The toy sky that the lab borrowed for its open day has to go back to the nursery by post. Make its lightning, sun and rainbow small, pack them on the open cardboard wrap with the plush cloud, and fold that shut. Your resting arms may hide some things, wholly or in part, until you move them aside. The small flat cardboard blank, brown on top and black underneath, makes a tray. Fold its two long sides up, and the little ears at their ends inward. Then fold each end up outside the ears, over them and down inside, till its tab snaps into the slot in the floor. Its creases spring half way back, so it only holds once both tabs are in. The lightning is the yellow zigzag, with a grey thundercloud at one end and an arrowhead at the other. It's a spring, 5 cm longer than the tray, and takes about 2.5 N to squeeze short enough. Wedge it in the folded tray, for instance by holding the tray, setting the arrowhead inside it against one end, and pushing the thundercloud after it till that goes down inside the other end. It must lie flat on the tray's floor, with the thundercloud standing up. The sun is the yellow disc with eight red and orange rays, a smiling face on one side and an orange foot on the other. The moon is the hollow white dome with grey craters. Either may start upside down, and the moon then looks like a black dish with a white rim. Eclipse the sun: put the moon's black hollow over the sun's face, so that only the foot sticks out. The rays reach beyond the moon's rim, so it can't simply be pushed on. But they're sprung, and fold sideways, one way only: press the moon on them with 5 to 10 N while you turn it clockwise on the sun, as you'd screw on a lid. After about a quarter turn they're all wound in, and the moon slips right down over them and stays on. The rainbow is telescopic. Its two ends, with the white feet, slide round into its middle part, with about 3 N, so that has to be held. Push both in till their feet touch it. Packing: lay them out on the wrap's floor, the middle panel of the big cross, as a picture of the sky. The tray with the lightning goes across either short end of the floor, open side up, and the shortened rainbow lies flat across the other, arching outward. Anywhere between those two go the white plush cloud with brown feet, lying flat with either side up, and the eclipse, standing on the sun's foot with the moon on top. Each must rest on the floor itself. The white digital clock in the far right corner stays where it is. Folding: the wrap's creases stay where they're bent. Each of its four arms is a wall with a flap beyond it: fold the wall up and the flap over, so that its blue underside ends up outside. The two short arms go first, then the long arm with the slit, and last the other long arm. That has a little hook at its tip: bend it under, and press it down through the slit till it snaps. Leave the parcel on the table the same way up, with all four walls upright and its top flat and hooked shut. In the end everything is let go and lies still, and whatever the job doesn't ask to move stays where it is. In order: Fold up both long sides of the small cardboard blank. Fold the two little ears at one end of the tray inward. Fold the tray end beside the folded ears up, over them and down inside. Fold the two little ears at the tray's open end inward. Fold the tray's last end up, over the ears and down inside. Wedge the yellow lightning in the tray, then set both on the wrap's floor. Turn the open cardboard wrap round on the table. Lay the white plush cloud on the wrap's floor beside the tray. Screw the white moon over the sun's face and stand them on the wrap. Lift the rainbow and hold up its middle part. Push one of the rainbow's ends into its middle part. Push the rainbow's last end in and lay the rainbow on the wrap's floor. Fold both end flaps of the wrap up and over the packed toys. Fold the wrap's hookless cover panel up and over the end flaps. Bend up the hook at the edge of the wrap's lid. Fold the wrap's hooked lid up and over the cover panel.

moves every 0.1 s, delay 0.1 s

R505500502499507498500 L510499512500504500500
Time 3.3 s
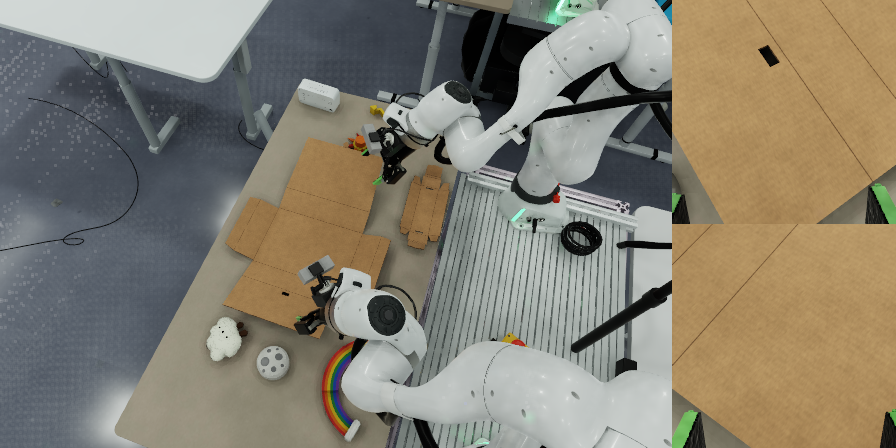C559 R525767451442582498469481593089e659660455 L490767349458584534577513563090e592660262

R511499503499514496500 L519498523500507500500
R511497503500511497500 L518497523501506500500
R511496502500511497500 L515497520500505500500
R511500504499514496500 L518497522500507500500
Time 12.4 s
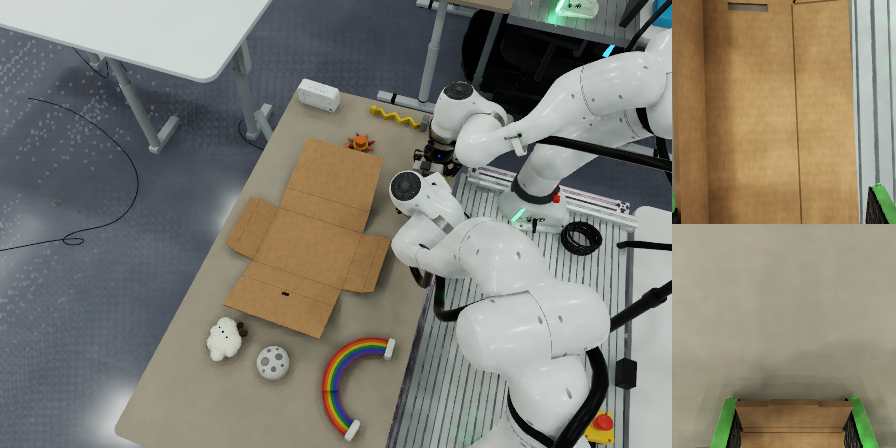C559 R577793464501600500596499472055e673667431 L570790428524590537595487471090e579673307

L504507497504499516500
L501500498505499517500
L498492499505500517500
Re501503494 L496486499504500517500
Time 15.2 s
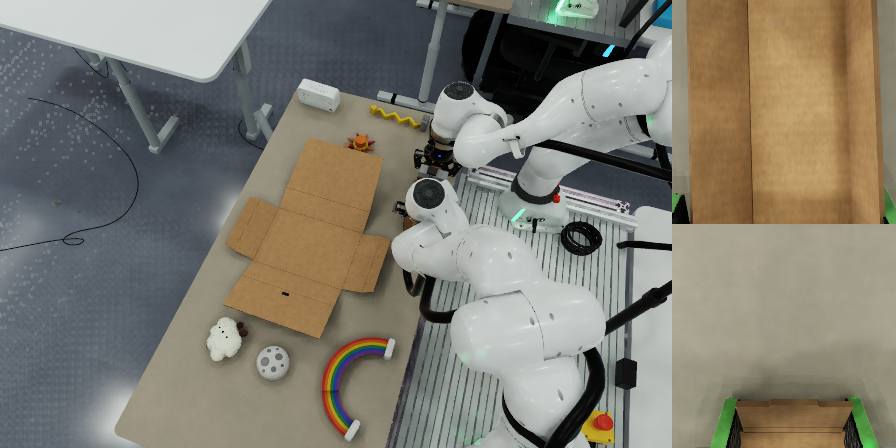C559 R577793464500600500596500471055e673668427 L563794429512591540596500471086e575674307

L507497498500500500489
L505498498500500500484
L505499498500500500486
L506499497500500500486
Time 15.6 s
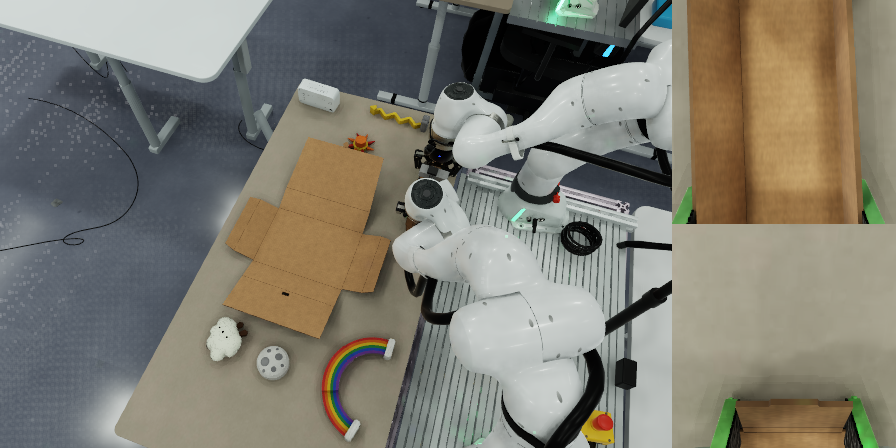C559 R577793464501600500596500472055e673669425 L566792428512590541595501470065e575673306

L503502498500499500495
L500505499
L500505499499500500489
L500503500499500500489
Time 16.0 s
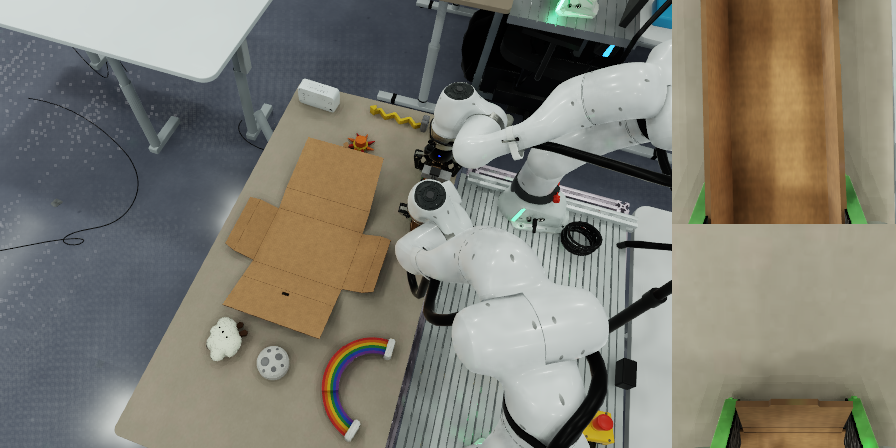C559 R577793464501600500596500472055e673669425 L567793427512590541596501471057e576673306

L500502501500500500492
Re500503494 L499502501500500500495
Re500503494 L499502501500500500495
L500502501500500500495
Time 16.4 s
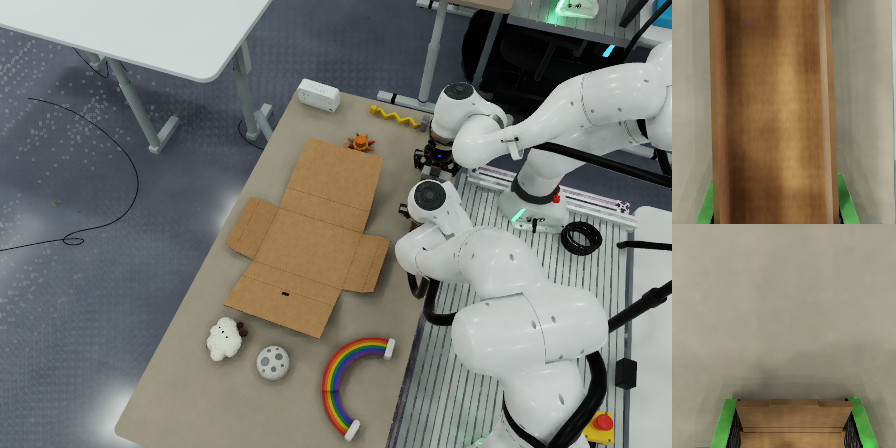C559 R576793464501600500596500472055e673669425 L566793427512591541596500471055e575673306

hold
hold
hold
hold
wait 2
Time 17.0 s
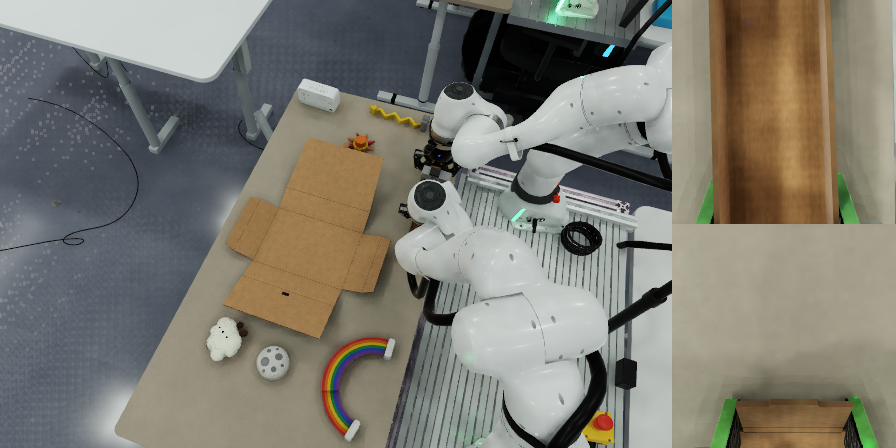C559 R577793464501600500596500471055e673669424 L567793427512590541596501471055e575673306

hold
R500500500500500500517
R500499500500500500517
R500500500500500500517
R500500500500500500511
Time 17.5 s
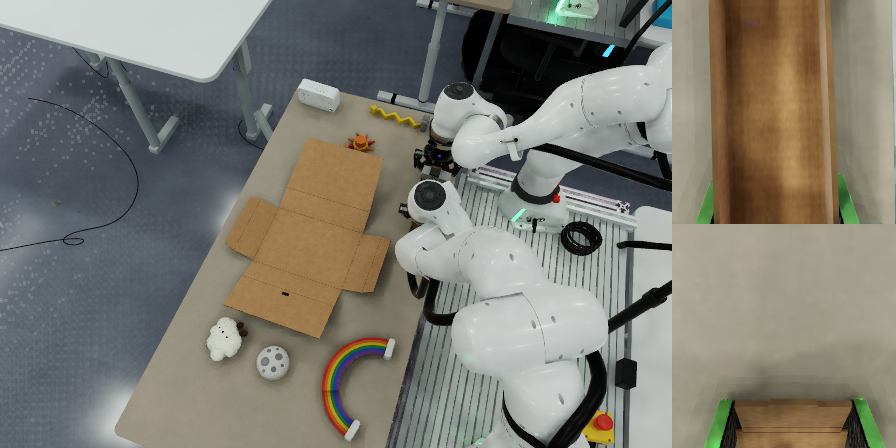C559 R577793464501600500596499471068e673669424 L567793427512590541596501471055e575673306

R499497496
R497494492
R496491490
R497491490
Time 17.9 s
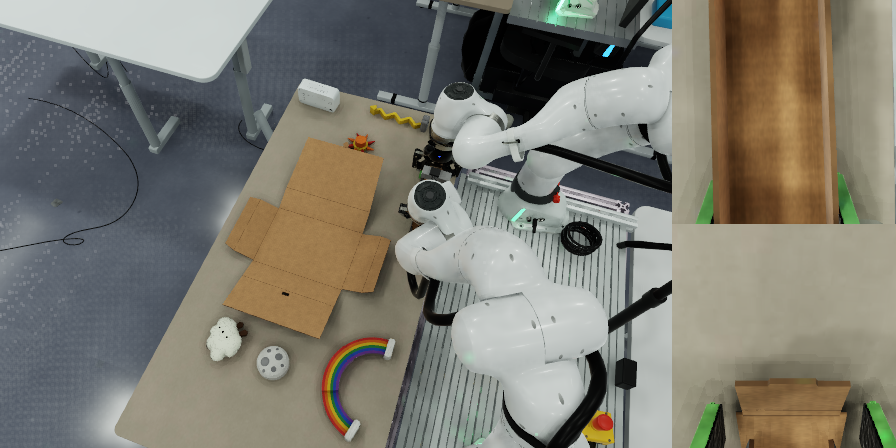C559 R576791461501600500596499472071e675670423 L567793427512590541596501471055e575673306

R499495496500500501460e505505493
R499498499500500501460e502504494
R500501501500500500460
R499501501499500500460
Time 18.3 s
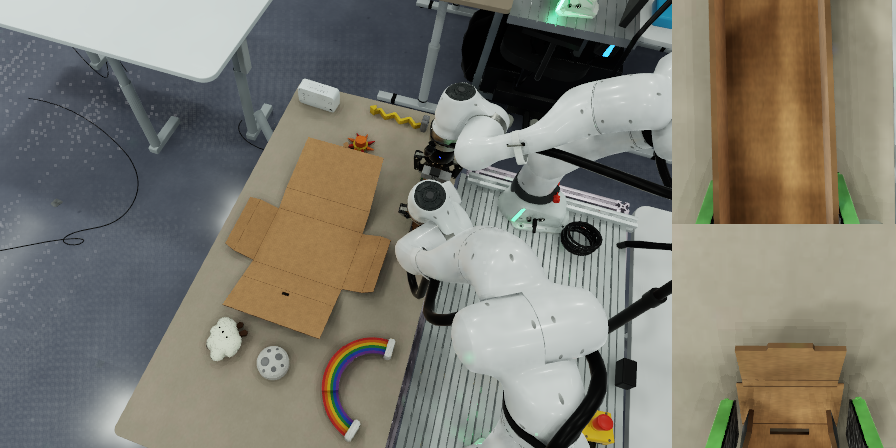C559 R576790460500600500596500471050e677672421 L567793427512590541596501471055e575673306

R499500500499500500467
R499501501499500500476
R499500499500500500482
R498500498500500500491
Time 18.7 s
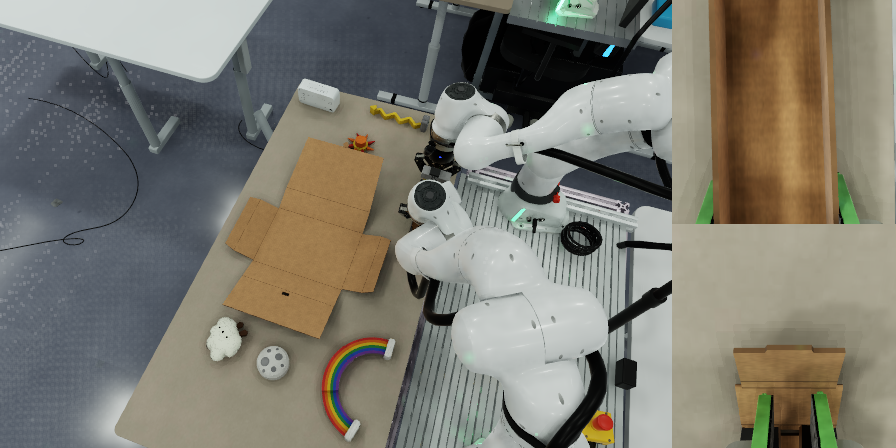C559 R576790460500600500596500471015e676672421 L567793427512590541596501471055e575673306

R497500496500500500494
R497500496
R499489499e506506492
R500477502e513511488
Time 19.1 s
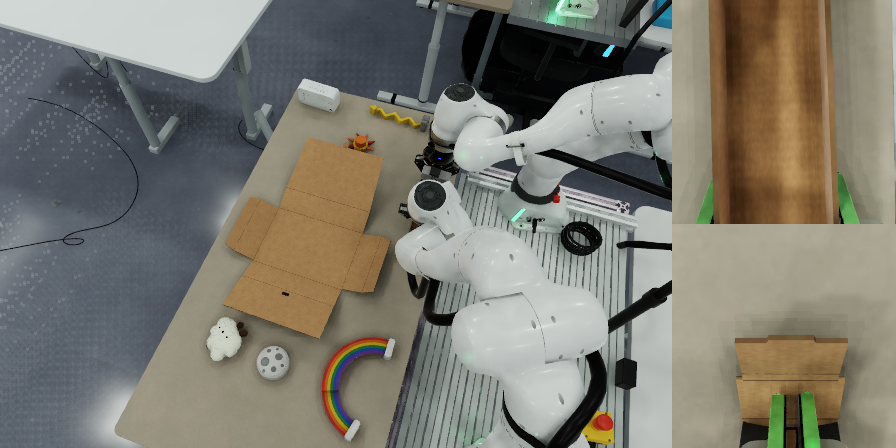C559 R575789459500600500596500471009e678673420 L567793427512590541596501471055e575673306

R501475505499495502500
R502484507498491503500
R503496509497487505500
R502498510497484507500
